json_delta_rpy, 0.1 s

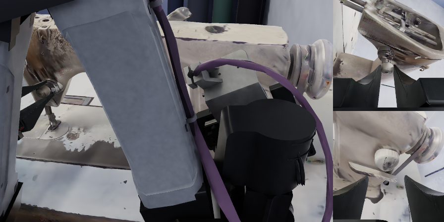R 213 -504 131, 100 -1 0, -1 -87 49, 64. L 255 -159 124, 97 -24 -3, 13 41 90, 21. Camera -191 -429 421, 82 12 -57, 14 -99 1

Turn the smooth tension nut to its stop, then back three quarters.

{"left": {"position": {"x": -0.6, "y": -2.0, "z": -0.4}, "rotation": {"roll": 1.0, "pitch": -0.2, "yaw": -0.6}, "grip": 0.43}}
